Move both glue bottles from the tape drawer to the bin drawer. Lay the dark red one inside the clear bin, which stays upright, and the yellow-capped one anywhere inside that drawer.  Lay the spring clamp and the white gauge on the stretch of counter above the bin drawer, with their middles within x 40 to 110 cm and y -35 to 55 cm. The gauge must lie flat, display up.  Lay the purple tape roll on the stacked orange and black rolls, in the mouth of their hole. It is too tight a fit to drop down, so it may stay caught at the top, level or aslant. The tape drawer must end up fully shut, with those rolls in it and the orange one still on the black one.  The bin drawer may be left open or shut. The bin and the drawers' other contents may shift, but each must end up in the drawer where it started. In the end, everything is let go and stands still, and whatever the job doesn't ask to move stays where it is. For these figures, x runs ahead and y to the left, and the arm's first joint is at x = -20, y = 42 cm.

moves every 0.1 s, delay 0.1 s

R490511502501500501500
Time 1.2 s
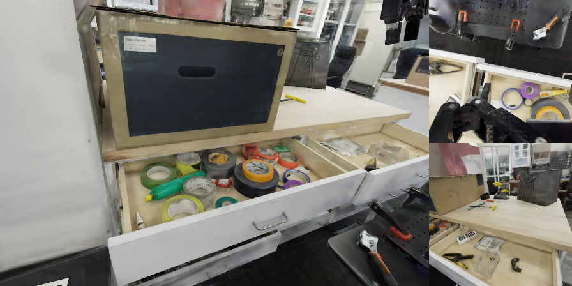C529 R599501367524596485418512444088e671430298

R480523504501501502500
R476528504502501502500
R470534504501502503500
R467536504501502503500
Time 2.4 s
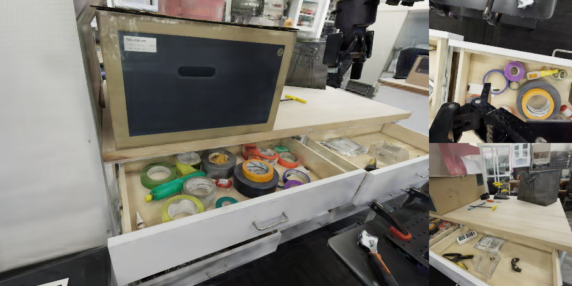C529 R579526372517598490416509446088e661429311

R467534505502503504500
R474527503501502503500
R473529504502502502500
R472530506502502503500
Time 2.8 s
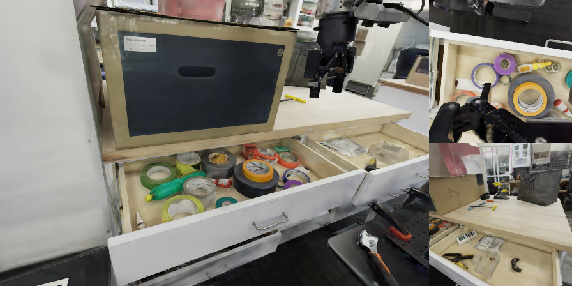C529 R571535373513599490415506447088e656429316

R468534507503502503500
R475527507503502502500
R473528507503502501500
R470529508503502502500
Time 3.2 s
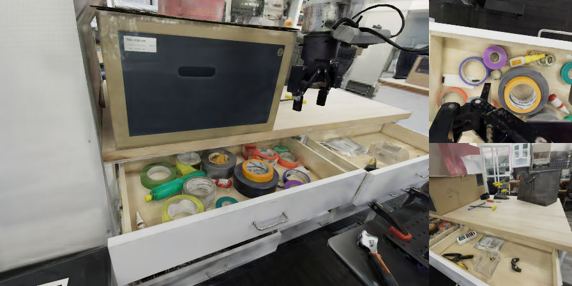C529 R564544374510599492414505448088e651430323

R465532510504502503500
R471525508503501502500
R470527508502501502500
R468529509503501502500
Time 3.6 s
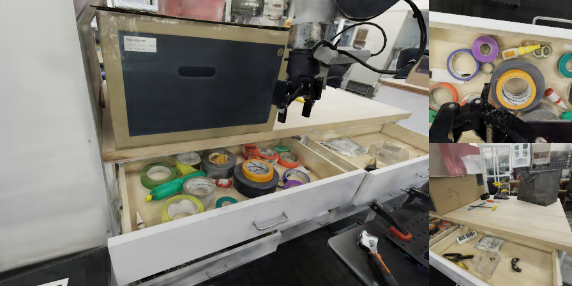C529 R557553375508600494414503449088e646432330

R464532510503502503500
R470526508502502502500
R469528508502502502500
R467529509503502502500
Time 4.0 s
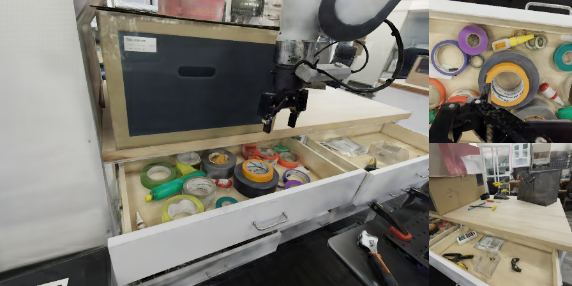C529 R550561376505600495413502450088e640435337

R466530510503502503500
R473524508502501502500
R476522509502501502500
R478519510502501502500
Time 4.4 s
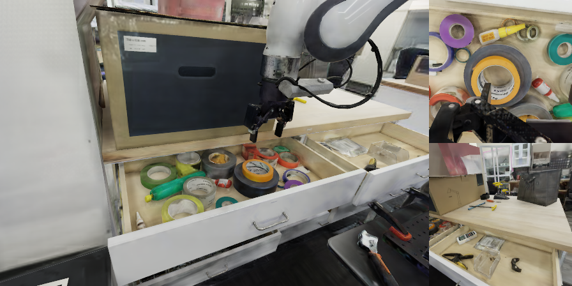C529 R543569377503600497413501451088e634439343

R479516510503502502500
R481515508503502501500
R485511507
R487509507
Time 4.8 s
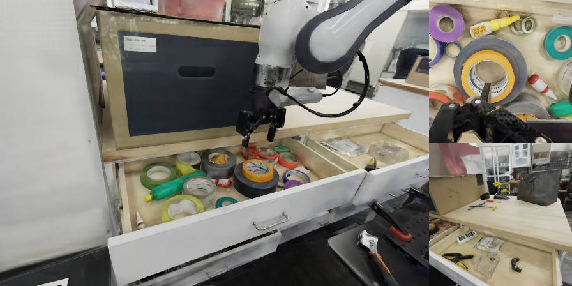C529 R539573378502600498413500451088e631442346

R488507507
R488507508
R488508508502501501500
R488508508
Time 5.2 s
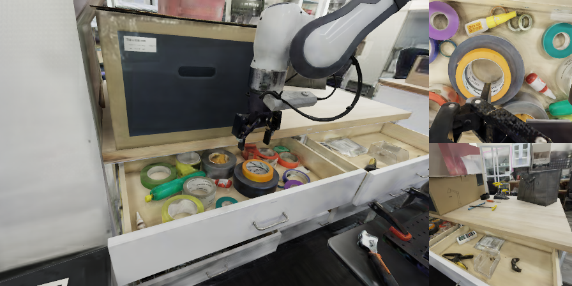C529 R536575379501600498412500452088e629444348

R489508507
R492506507
R493503506
R494501506
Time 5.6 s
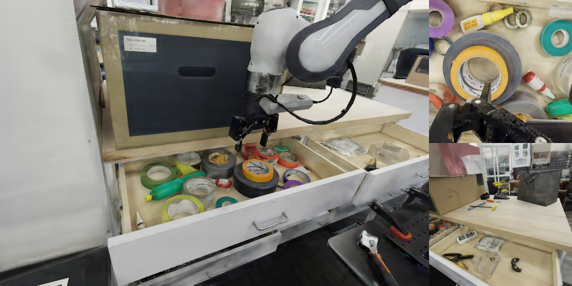C529 R535577379501600498412500452088e628446349

R495500506
R496500506
R496501505
R497501504
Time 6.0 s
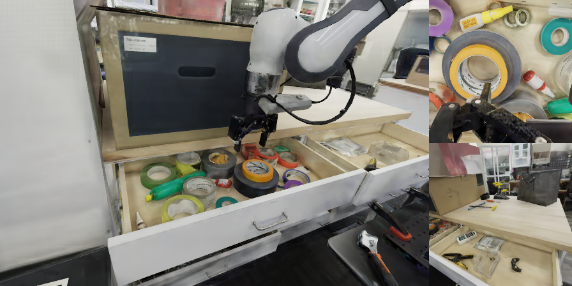C529 R534577380501600499412500452088e627446349

R497501503
R498501502
hold
hold
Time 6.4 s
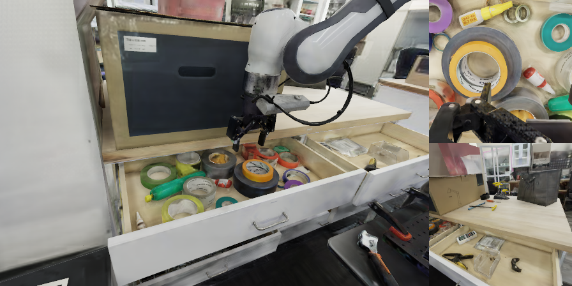C529 R534577381501600499412500452088e626446349

hold
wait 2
R498504497503493500500
R496509494507485499500
R493513492508479498492
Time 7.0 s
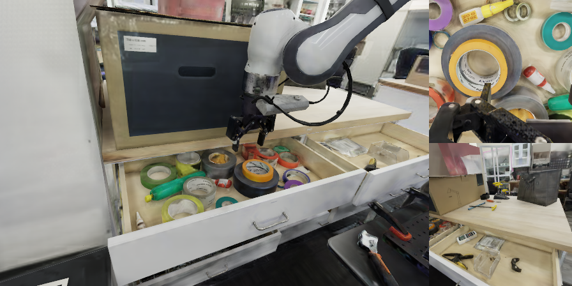C529 R533578381501600503414502448088e625447349

R493516490508476498492
R491517494508474498476
R490517499508473497482
R489517503507473497460
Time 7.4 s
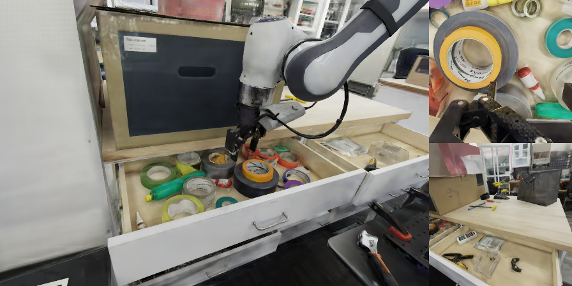C529 R530583378501599512429510430068e622449348

R487516504507473496468
R485516506506473496477
R484517506506472496486
R483517509505472495495
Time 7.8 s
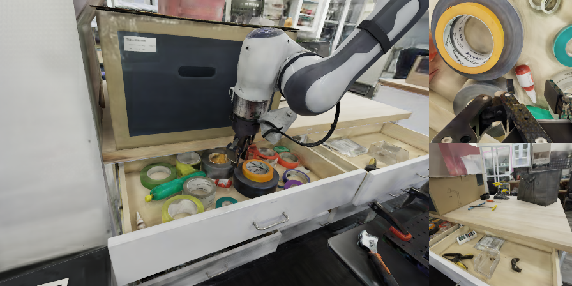C529 R527587379501598520450518415036e618452349

R482518512505472495500
R485526513504478496500
R490531511502484497500
R494528508501490498500
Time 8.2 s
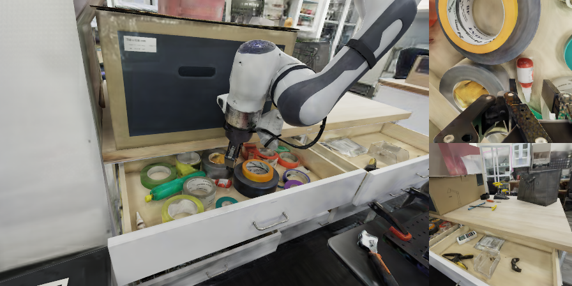C529 R523593382500597525470524408036e614457350

R496526505500494499500
R496522505500496500500
R496518504500497500500
R496512503
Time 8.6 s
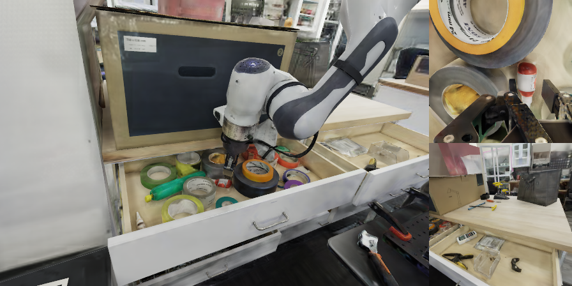C529 R523601383500597526474525407036e610462352

R497510503
R497509503
R497509503
R498509502
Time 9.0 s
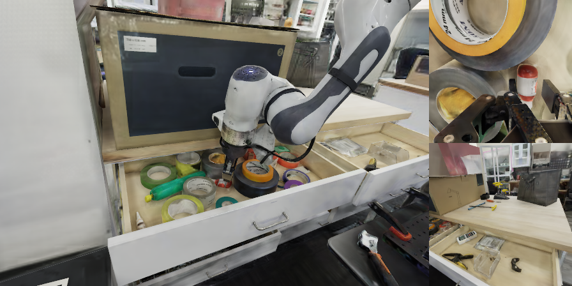C529 R522604383500597526475525406036e609464353

R498509502
R498509502
R498508502
R498505502
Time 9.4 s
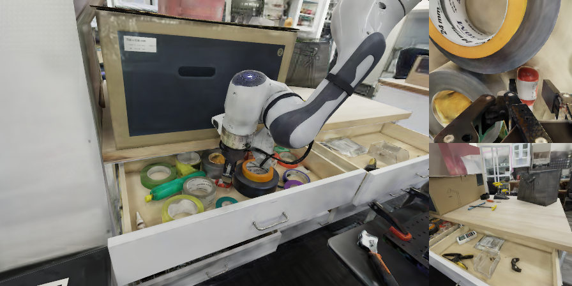C529 R522607383500597525476525406036e608466353

R498503501
R498501501
R498500501
hold
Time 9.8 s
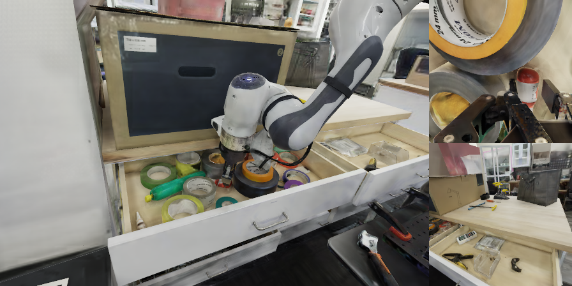C529 R522607384499597526475525406036e607467354

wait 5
R498504501
R495507502
R496507502
R497509501
R499510501
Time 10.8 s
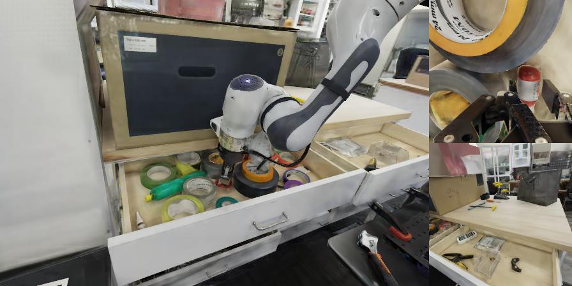C529 R521609384499597526475525406036e606468354

R500510501
R501510501
R501509501
R501509501
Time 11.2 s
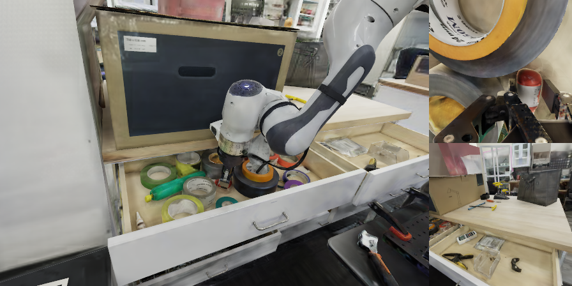C529 R521612384499597525476525406036e605470354

R500506501
R500504500
hold
hold
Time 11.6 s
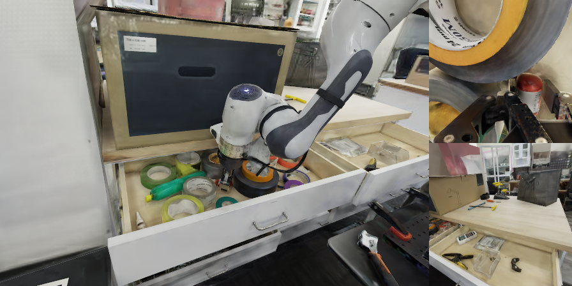C529 R522614384499597525476525406036e605471354

hold
hold
R500499501500500500464
R500499501500500500464
R500500500500500500467
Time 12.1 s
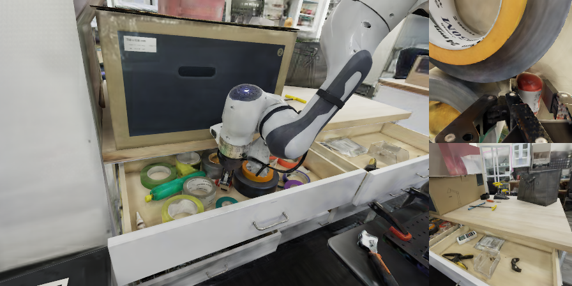C529 R521614385499597526475525406027e605471354

R500500500500500500473
R500500500500500500473
R500500500500500500473
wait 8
R501492498
R503484497
R505469495
R508456492
R522440489499502499490
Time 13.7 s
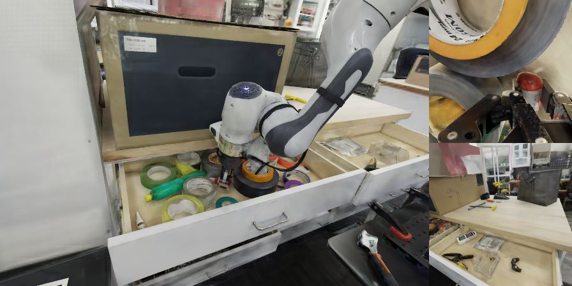C529 R520610385497596526475525406026e607468354

R538431487498505498490
R554439491497506497490
R564450495497506497490
R570463497497506497490
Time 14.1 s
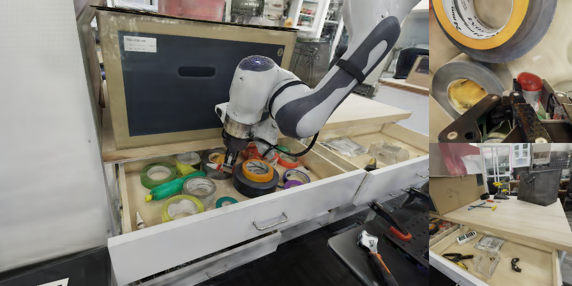C529 R525595385497596527471525408026e614458351

R559475495496504497490
R556482495496504498490
R555485496496504499490
R558487498496504500490
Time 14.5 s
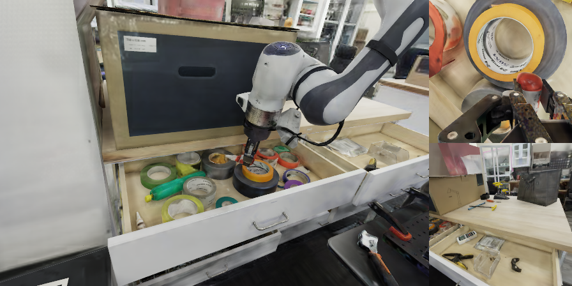C529 R539590386500597526466524409026e622449349

R549487499496503500490
R551487501497503500490
R552487503497504500490
R556487505497504501490
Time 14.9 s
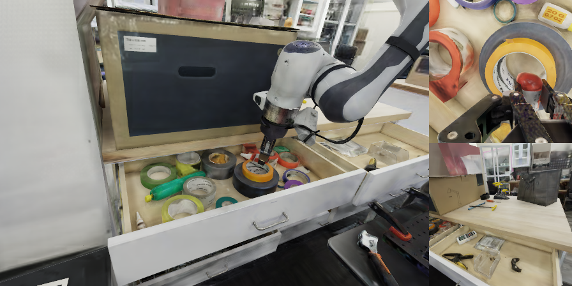C529 R551589389501597524462523410026e629445348

R548488504497503500490
R549488505497503500490
R550488506497504500490
R554488507497504501490
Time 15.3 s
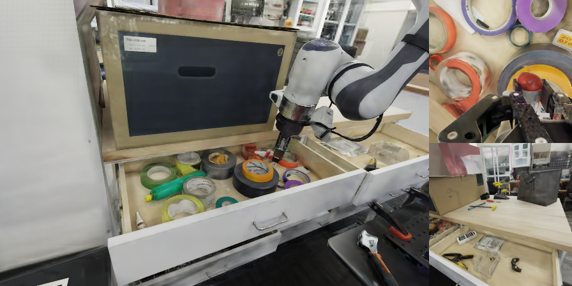C529 R563588392501597523458521412026e634441347

R546489505498503501490
R548489506498503501490
R549489507498504501490
R553489508498504501490
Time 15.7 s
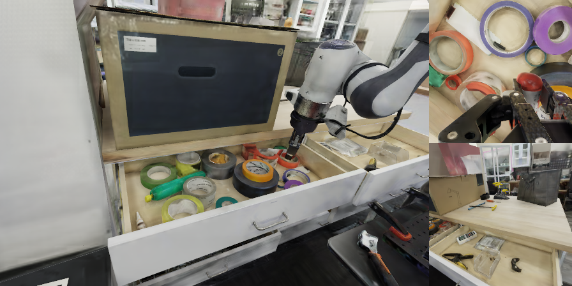C529 R575587396501598521454519413026e640439346

R545490506498503501490
R546490507498503501490
R547491507498504501490
R551491509498505501490
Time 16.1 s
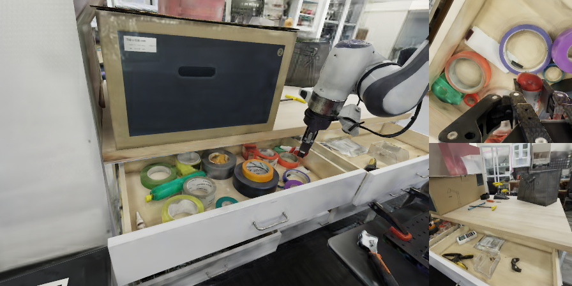C529 R586587400501598520450518415026e645437345

R543491506498504501490
R544491507498503501490
R546492507498504501490
R550492509499504501490
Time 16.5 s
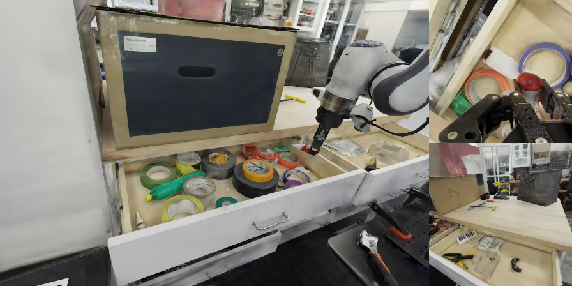C529 R598586405502598518446516417026e649435345

R543493506499503501490
R544493506499503501490
R545493506498504501490
R549493508498505501490
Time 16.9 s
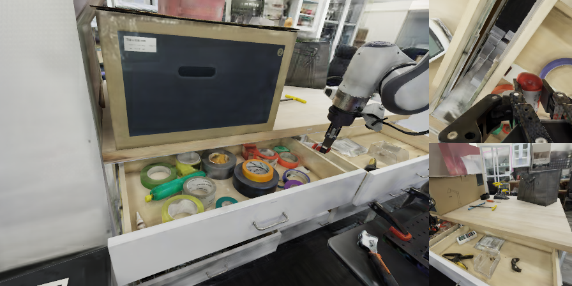C529 R610586409502599517442515420026e653434344

R541493506499504501490
R542494506499504501490
R543494506499504501490
R548495507498504501490
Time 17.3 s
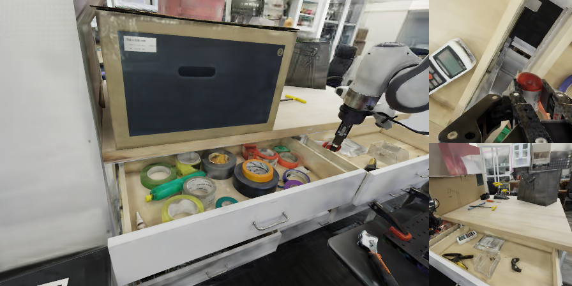C529 R621586413503599516438514423026e656434344

R541494505499503501490
R542495506499503501490
R543495506499504502490
R547495508498505502490
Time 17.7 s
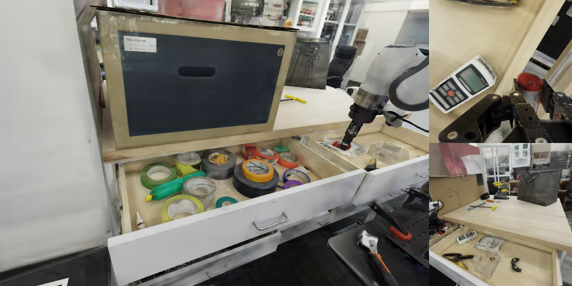C529 R633587417503599514434513426026e659434345

R539495505498504502490
R540496506499504501490
R541496507499504501490
R545496510498505501490
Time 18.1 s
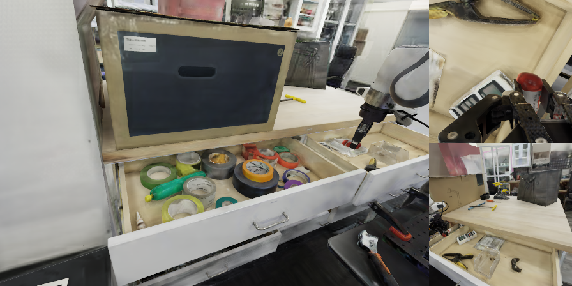C529 R644587421503599513430511429026e661434346

R538496509498504501490
R539497510498504501490
R540499510497504501490
R544501512496505501490
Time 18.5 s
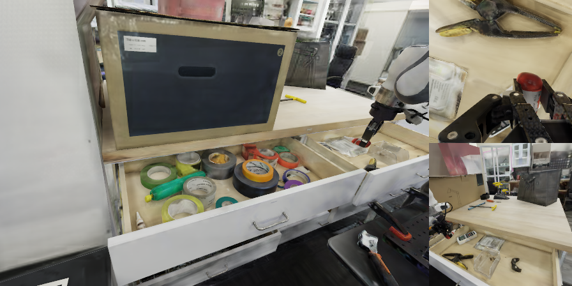C529 R656586425502599513426511433026e664434347

R537502509496504501490
R538503510496504501490
R539504510495504502490
R543503512495505502490
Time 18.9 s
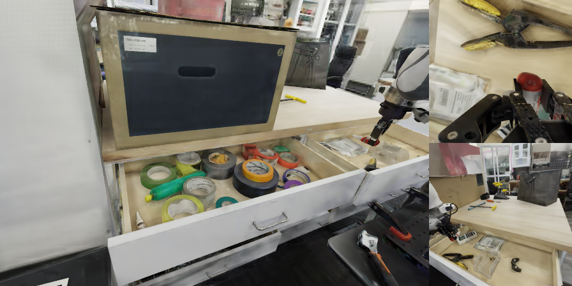C529 R667586429503599512423510437026e667435349

R536503509495504502490
R537503510495504502490
R537503510495504502490
R541503513495504502490
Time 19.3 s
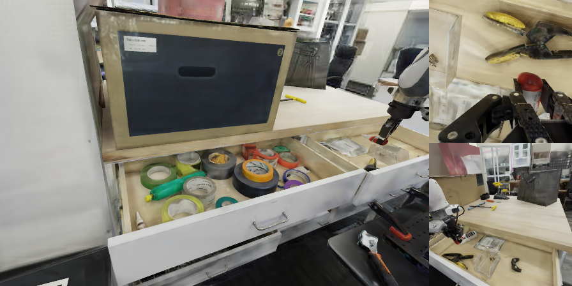C529 R679586433503599510420509441026e670437352

R534503510496503502490
R535503511496503503490
R536504511495504503490
R540504512495504504490
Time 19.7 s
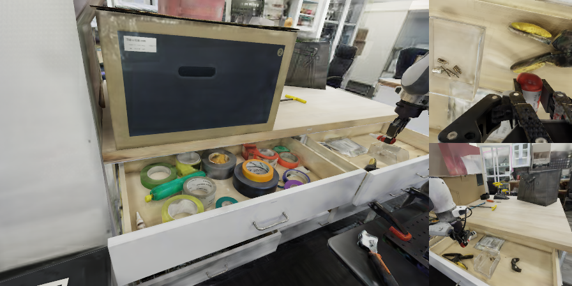C529 R691586437504600509417508445026e673439355

R533503510496503503490
R534504511496504504490
R534504512496504504490
R538504514496505504490
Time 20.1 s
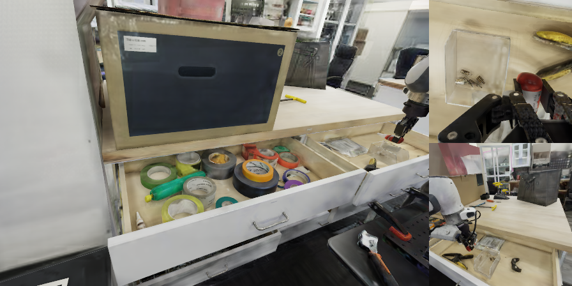C529 R702587441504600507414507449026e677441358

R531504511496504504490
R532505511496505504490
R529506511496505505490
R527506511496505505490
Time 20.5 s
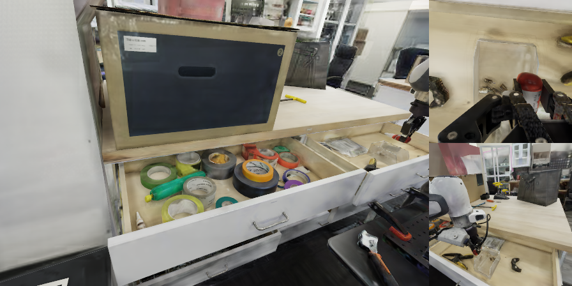C529 R714587445504600505411506454026e680444362

R520512509496504505490
R512517506496504505490
R504519503496503505490
R499518501497502505490
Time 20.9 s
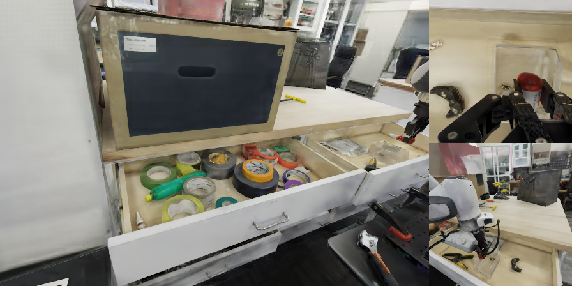C529 R720590447503600503409504458026e683448366

R497515499498501504490
R497513499498501504490
R496510499499501504490
R497510500500501504490
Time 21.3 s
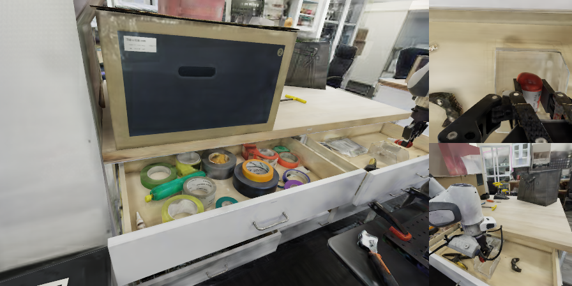C529 R720595447503600501409503458026e684450369

R497510500500501504490
R497509500500501504490
R497507501500500503490
R497505501501500503490
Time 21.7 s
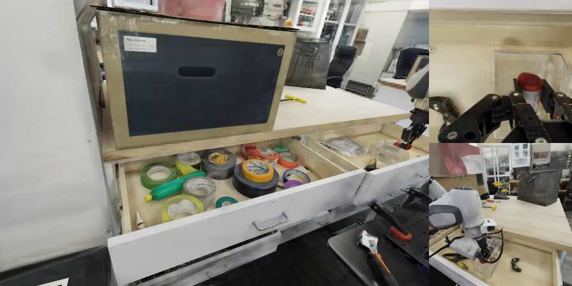C529 R720597447502600500409502459026e684452370

R497503501501500503490
R497501501501500503490
R497501501501500503490
R497501501501500503490
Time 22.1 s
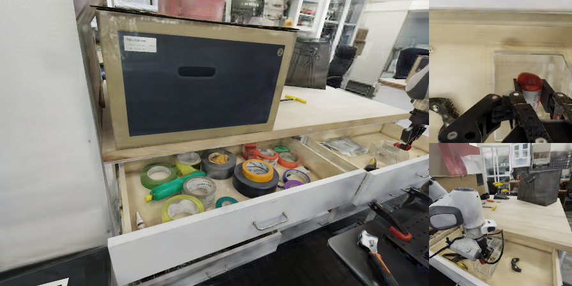C529 R720597447502600500409502459026e684452370

R497501500501500503490
R497501500
R498501500
hold
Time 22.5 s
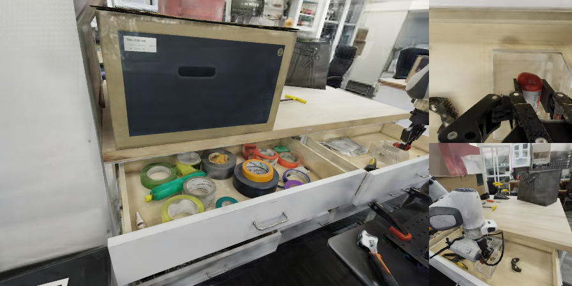C529 R720598447500600501409500459026e685452370

hold
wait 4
R500504500
R500508500
R501512500
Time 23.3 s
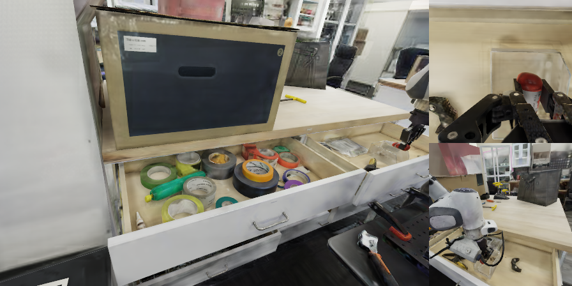C529 R719598447499600501409500459026e685453371

R501515501
R501516502
R501517502
R501515502
